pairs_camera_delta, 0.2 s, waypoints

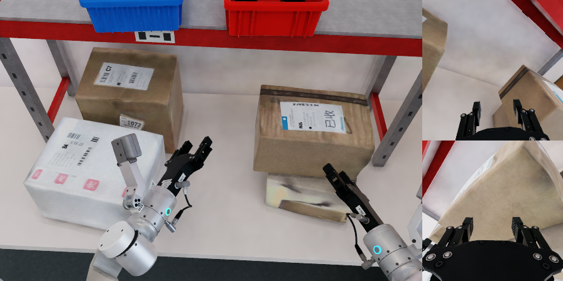R 249 66 783, -32 -67 67, 68 32 65, 50. L -30 9 819, 42 -66 62, 73 -16 -66, 50. Camera 868, 0 -61 -79

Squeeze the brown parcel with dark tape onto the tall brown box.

R: position x=+54 y=+2 z=+1 rotation rx=-10.1 ry=-14.2 rz=+12.7 grip=-1 | L: position x=+17 y=-5 z=+7 rotation rx=-13.1 ry=+13.6 rz=-14.5
